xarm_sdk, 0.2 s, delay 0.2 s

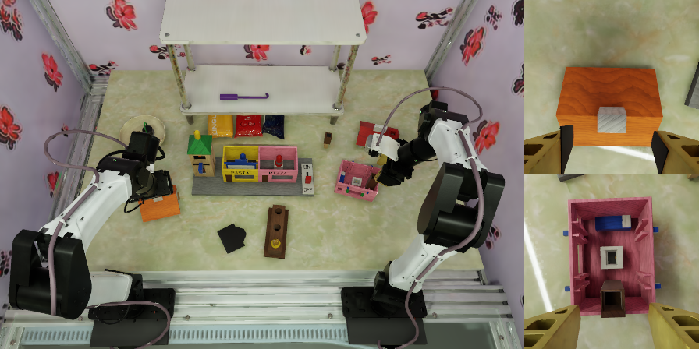R 318 -324 113, 12 41 -90, 96 -29 0, 43. L 273 274 96, 33 9 -94, 26 -97 0, 54. Camera -166 -4 952, 49 -1 -87, -1 -100 0
right.set_servo_cartesian([318.1, -323.8, 113.1, 179.9, -25.2, 73.5])
right.set_gripper_position(396)
left.set_servo_cartesian([273.0, 274.3, 96.4, 179.8, -20.2, 14.8])
left.set_gripper_position(492)

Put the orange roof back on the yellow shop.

right.set_servo_cartesian([317.9, -323.7, 113.1, 180.0, -25.2, 73.3])
right.set_gripper_position(384)
left.set_servo_cartesian([275.1, 274.2, 71.7, 179.6, -20.0, 14.6])
left.set_gripper_position(494)
